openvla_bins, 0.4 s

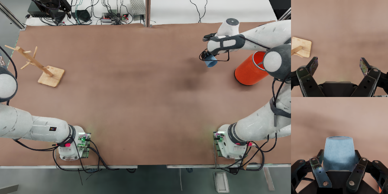R 486 -298 1131, 2 34 94, 96 -28 8, 71. L -442 -421 773, 6 32 95, 100 -1 -6, 84. Camera 1037, -1 -35 -94

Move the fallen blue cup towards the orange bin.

90 141 124 128 141 162 95 128 128 128 128 128 128 255
